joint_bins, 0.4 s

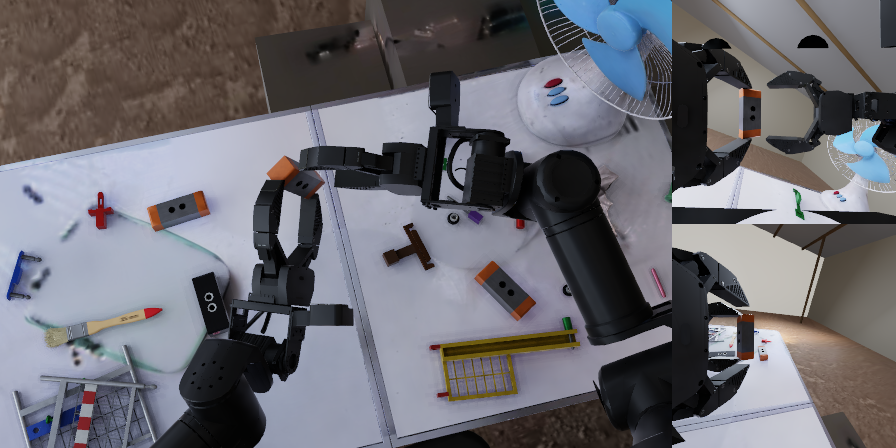R joints -20 -25 4 -88 -111 59 -25, 541 -75 211, 46 79 -39, 1 -45 -89, 107. L joints -29 26 -70 -90 -26 20 38, 537 -51 196, 89 -41 22, 1 -46 -89, 96. Camera 150 21 1112, 32 -11 -94, -33 -94 0

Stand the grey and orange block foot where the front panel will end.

131 126 125 125 124 129 126 253 128 128 128 128 128 128 128 129
